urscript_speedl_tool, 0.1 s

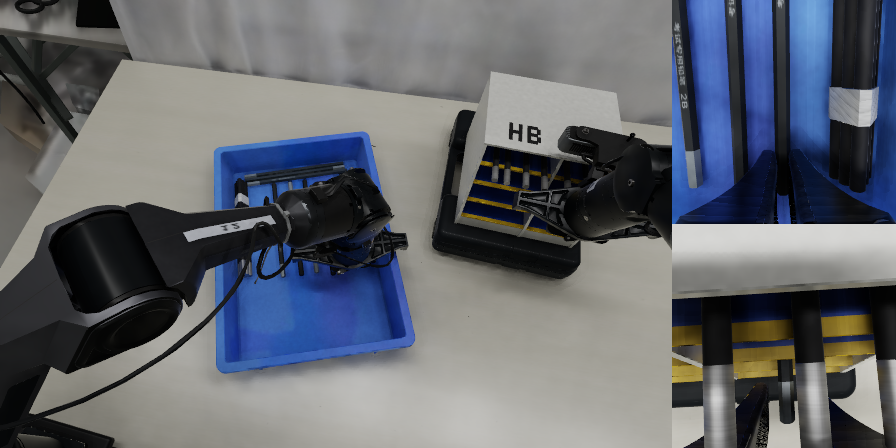R 302 523 293, 9 94 32, 97 0 -26, 17. L 16 638 291, -4 99 14, 99 2 14, 7. Camera 654, 0 87 49, 100 0 0

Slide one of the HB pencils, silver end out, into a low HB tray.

speedl(in_tool([-0.073, -0.004, -0.023, 0.00, 0.00, 0.00]), a=5) # right
rq_move(199) # right
speedl(in_tool([-0.071, -0.005, -0.117, -0.04, 0.06, -0.01]), a=5) # left
rq_move(255) # left
